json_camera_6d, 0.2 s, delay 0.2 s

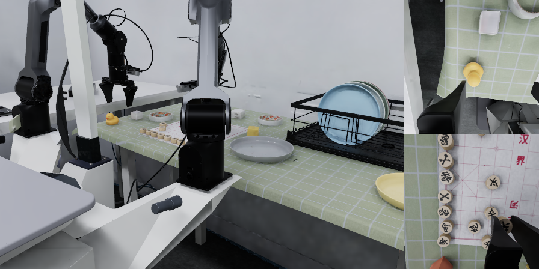R 2 -43 1174, -17 89 43, 63 -24 74, 23. L -302 -122 1311, 0 95 31, 80 18 -57, 99. Camera 372, 0 -95 -30
{"right": {"position": [0.002, -0.043, 1.174], "rotation": [-0.756, -0.398, 0.519, 0.632, -0.240, 0.737], "gripper": 0.023}, "left": {"position": [-0.302, -0.122, 1.311], "rotation": [0.594, -0.245, 0.766, 0.805, 0.182, -0.565], "gripper": 0.099}}

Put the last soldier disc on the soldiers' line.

{"right": {"position": [-0.048, -0.055, 1.214], "rotation": [-0.763, -0.395, 0.511, 0.623, -0.243, 0.743], "gripper": 0.016}, "left": {"position": [-0.302, -0.122, 1.311], "rotation": [0.594, -0.245, 0.766, 0.804, 0.183, -0.565], "gripper": 0.099}}
